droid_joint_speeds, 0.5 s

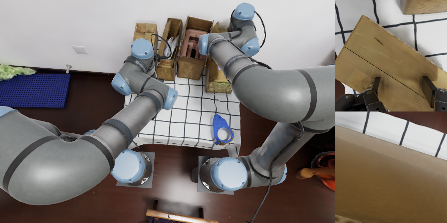R joints -79 -110 -105 -54 90 82, 581 -210 82, 0 0 -100, -95 -30 0, 40. L joints 65 -98 134 -127 -90 -20, 378 152 98, 1 0 -100, -11 -99 0, 58. Camera -32 36 966, 32 2 -95, 7 -100 0

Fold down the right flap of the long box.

[-0.01, 0.21, 0.26, -0.48, 0.00, -0.33, 0.49, -0.16, -0.33, -0.12, 0.26, 0.09, -0.13, 0.42]
